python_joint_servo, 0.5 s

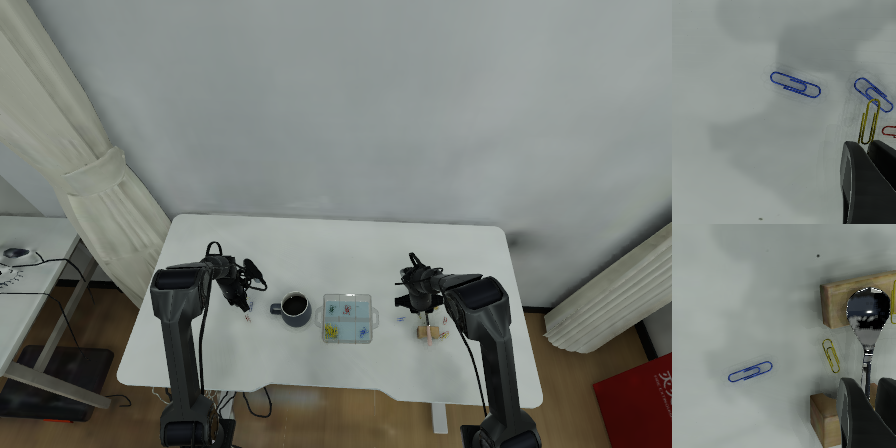R joints 21 134 -71 -22 37 42, 355 -217 65, 1 -22 -97, -3 -97 22, 15. L joints 5 132 -71 2 32 51, 372 334 46, -2 0 -100, -76 -65 2, 7. Camera -84 10 1135, 57 3 -82, 4 -100 -1
right.servo_j([0.361, 2.334, -1.232, -0.387, 0.652, 0.727])
right.gripper.move(0.015)
left.servo_j([0.096, 2.309, -1.245, 0.039, 0.562, 0.894])
left.gripper.move(0.007)

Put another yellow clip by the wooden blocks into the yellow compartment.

right.servo_j([0.359, 2.340, -1.228, -0.394, 0.645, 0.736])
left.gripper.move(0.000)
